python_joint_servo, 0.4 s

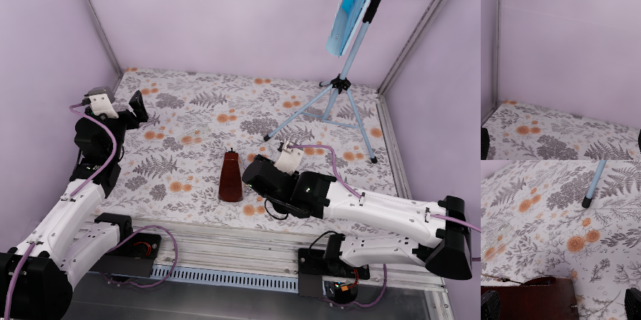R joints 71 63 49 -39 46 73, 203 -93 204, 81 14 -57, -11 -91 -40, 74. L joints -1 43 25 20 -8 -11, 321 323 293, 99 12 2, 11 -97 19, 93. Camera -182 -34 840, 53 3 -85, 9 -100 2
right.servo_j([1.248, 1.106, 0.856, -0.688, 0.804, 1.282])
right.gripper.move(0.074)
left.servo_j([-0.016, 0.756, 0.435, 0.352, -0.137, -0.186])
left.gripper.move(0.093)

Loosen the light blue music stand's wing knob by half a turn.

right.servo_j([1.027, 0.908, 0.630, -0.276, 0.780, 1.183])
right.gripper.move(0.069)
